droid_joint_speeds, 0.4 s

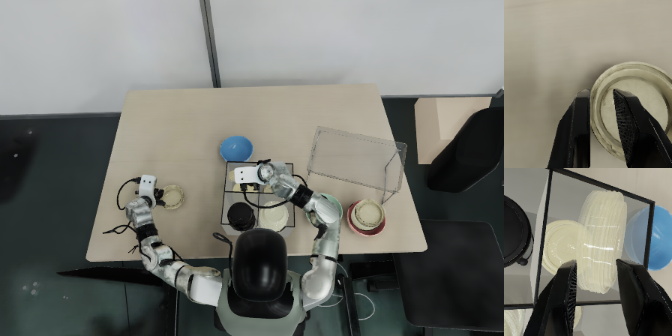R joints -101 -31 65 18 26 41 55, 364 52 172, 29 50 -82, 91 13 40, 30. L joints -38 63 4 43 -20 38 -47, 358 379 64, 74 -12 -66, -14 -99 3, 18. Camera -122 11 1078, 50 3 -86, 5 -100 -1

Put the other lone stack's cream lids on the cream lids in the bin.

[0.03, 0.03, 0.06, -0.04, -0.05, 0.03, -0.07, 1.00, -0.09, 0.00, -0.07, 0.07, 0.05, 0.03, 0.00, 0.79]
